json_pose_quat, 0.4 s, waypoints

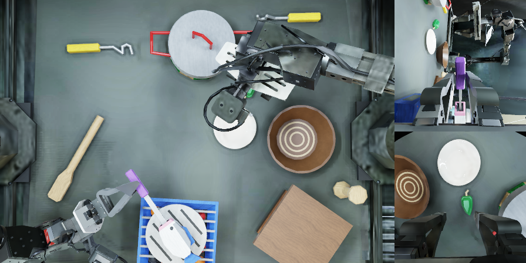R 116 -128 103, -17 -10 -98, 55 82 -18, 44. L -87 114 145, 46 -88 -6, 6 -4 100, 16. Camera -2 -3 844, 3 -1 -100, 0 -100 1
{"right": {"position": [0.116, -0.128, 0.103], "rotation": [0.066, -0.294, -0.951, 0.072], "gripper": 0.044}, "left": {"position": [-0.087, 0.114, 0.145], "rotation": [0.667, 0.705, 0.186, 0.152], "gripper": 0.016}}

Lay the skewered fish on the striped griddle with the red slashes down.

{"right": {"position": [0.121, -0.130, 0.062], "rotation": [0.008, -0.249, -0.968, 0.016], "gripper": 0.043}, "left": {"position": [-0.088, 0.120, 0.120], "rotation": [0.687, 0.691, 0.152, 0.163], "gripper": 0.000}}
